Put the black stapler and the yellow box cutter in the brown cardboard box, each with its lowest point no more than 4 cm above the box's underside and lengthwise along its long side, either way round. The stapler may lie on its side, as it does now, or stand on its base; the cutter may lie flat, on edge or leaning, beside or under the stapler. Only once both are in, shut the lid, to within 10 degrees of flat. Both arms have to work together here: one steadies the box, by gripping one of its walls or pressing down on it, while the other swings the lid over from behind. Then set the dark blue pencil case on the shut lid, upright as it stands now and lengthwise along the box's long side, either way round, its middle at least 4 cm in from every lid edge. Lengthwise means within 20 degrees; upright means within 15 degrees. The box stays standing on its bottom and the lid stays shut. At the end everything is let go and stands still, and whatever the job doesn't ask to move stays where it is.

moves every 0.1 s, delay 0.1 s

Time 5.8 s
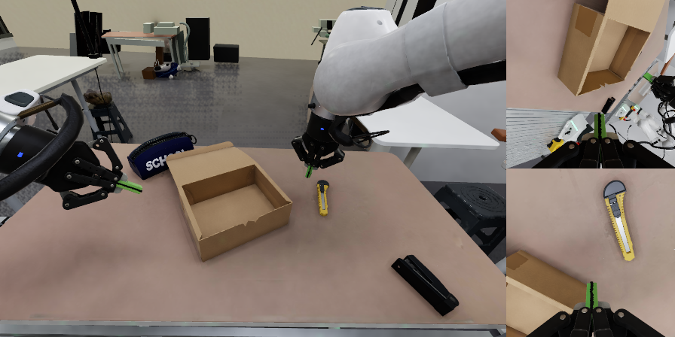C538 R539587362496600504589506454000e597481261 L451568323576562519538434565000e377497198

hold
R510508504499495499540
R520515508499490499540
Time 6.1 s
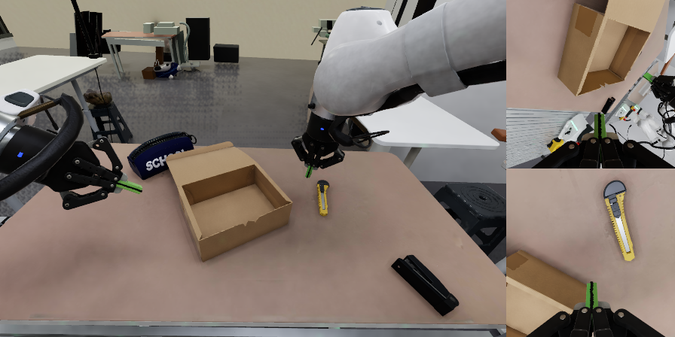C538 R539587362496600504589505456001e597481262 L451568323576562519538434565000e377497198

R535528514498485498540
R542533516497480497540
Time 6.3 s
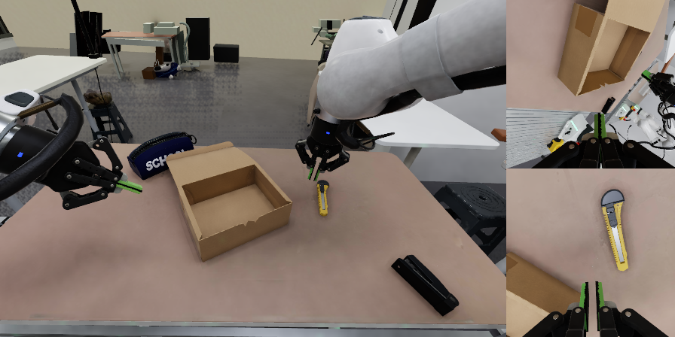C538 R545592364497600503593504464016e597481264 L451568323576562519538434565000e377497198

R533540512497485497535
R519540509499492498525
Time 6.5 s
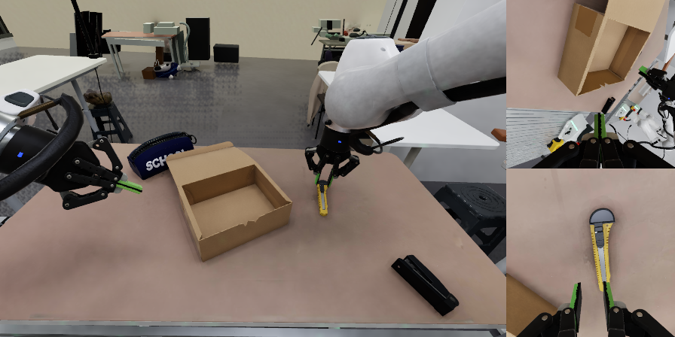C538 R554600367499600500597501477035e597483269 L451568323576562519538434565000e377497198

R505534503500496499516
R501527500500499500507
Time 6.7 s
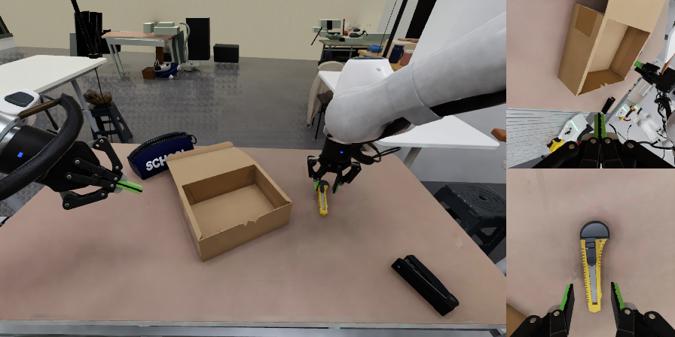C538 R556608369501600499598499482052e597485274 L451568323576562519538434565000e377497198

R501518500500500500460
R501515500501500500460
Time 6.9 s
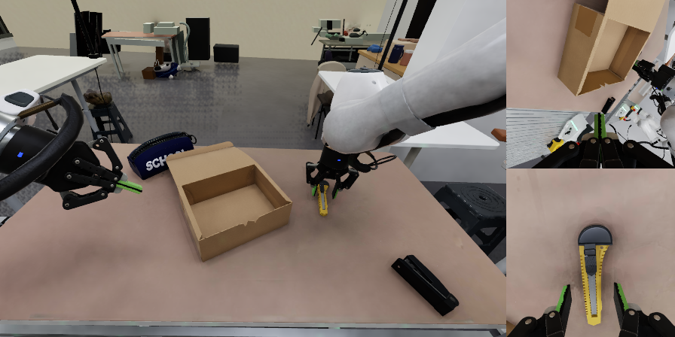C538 R557613369500600499599499483056e597486277 L451568323576562519538434565000e377497198

R500507500501501500460
R500502500500501500460
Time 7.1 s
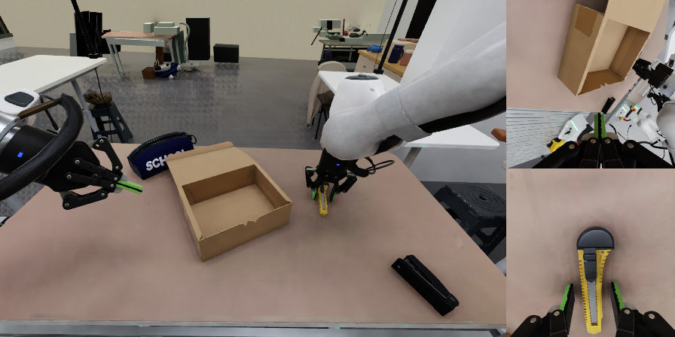C538 R557616369500600499599500483043e597486279 L451568323576562519538434565000e377497198

R500499500500500500461
R501499500500500500471
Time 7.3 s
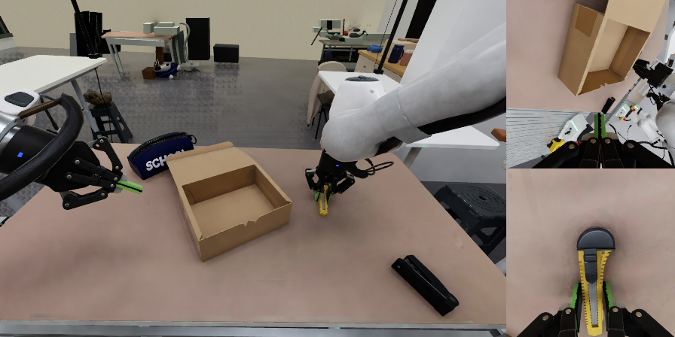C538 R556616369500600500598500483027e597487279 L451568323576562519538434565000e377497198

R501500499500500500475
R501500499500500500475
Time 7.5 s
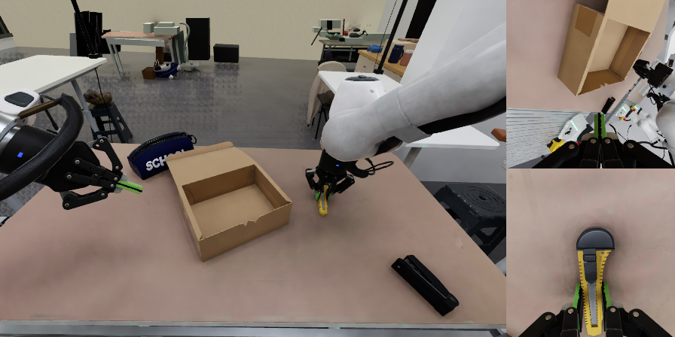C538 R557616369500600500598500483025e597486279 L451568323576562519538434565000e377497198

R500500499500500500475
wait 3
R500487500
R499473500
R493453498500503500490
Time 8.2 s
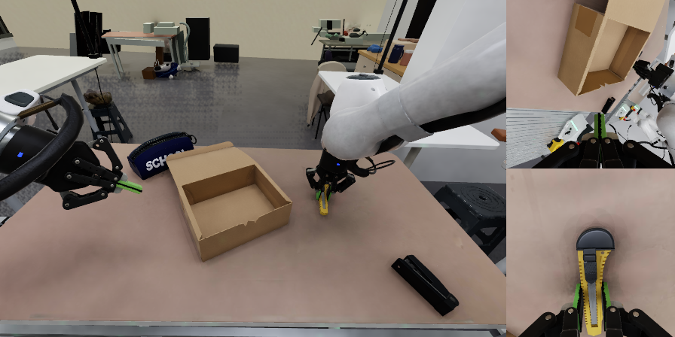C538 R557613369500600500598500482025e597486277 L451568323576562519538434565000e377497198

R486444496500505501490
R470449492501510503490
